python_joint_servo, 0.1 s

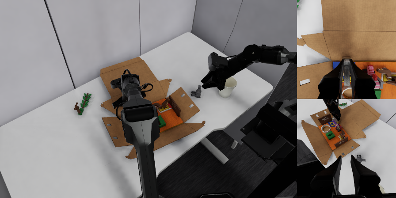R joints 11 68 -40 32 38 -55, 265 -178 172, 45 46 -77, 70 -71 -1, 25. L joints -28 129 -97 5 49 -19, 447 85 39, 24 -6 -97, -20 -98 0, 13. Camera -128 424 879, 51 -40 -76, -62 -79 0
right.servo_j([0.190, 1.193, -0.701, 0.561, 0.671, -0.963])
right.gripper.move(0.025)
left.servo_j([-0.483, 2.245, -1.701, 0.080, 0.859, -0.332])
left.gripper.move(0.013)

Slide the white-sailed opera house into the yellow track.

left.servo_j([-0.486, 2.231, -1.663, 0.084, 0.857, -0.338])
left.gripper.move(0.000)
